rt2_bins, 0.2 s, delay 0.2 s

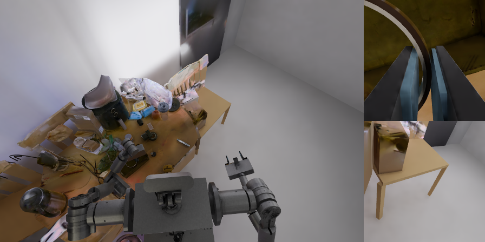R 310 -406 161, 93 1 -38, 14 -94 30, 82. L 363 252 106, 0 0 -100, 34 -94 0, 7. Camera -88 -36 1335, 51 -3 -86, -8 -100 -1

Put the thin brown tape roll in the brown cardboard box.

0 128 128 128 128 128 128 0 128 128 128 128 128 129 255
